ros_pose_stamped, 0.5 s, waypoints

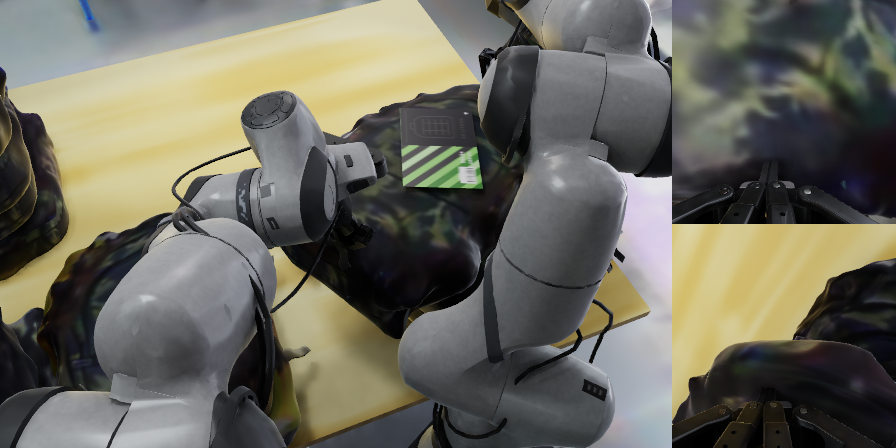R 372 -777 360, 33 13 -94, -92 -19 -35, 0. L 320 -326 375, -14 -27 -95, -97 -16 19, 0. Camera -77 119 1252, 41 -43 -81, -72 -69 0
right_pose: {position: {x: 0.3719, y: -0.7770, z: 0.3597}, orientation: {x: -0.766, y: 0.617, z: -0.087, w: 0.156}}
right_gripper: {position: 0.0001}
left_pose: {position: {x: 0.3196, y: -0.3260, z: 0.3754}, orientation: {x: 0.760, y: -0.631, z: 0.030, w: 0.151}}
left_gripper: {position: 0.0000}

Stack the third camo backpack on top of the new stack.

right_pose: {position: {x: 0.3005, y: -0.7688, z: 0.3699}, orientation: {x: -0.746, y: 0.630, z: -0.065, w: 0.203}}
right_gripper: {position: 0.0002}
left_pose: {position: {x: 0.2960, y: -0.4036, z: 0.3875}, orientation: {x: 0.735, y: -0.655, z: 0.039, w: 0.172}}
left_gripper: {position: 0.0001}
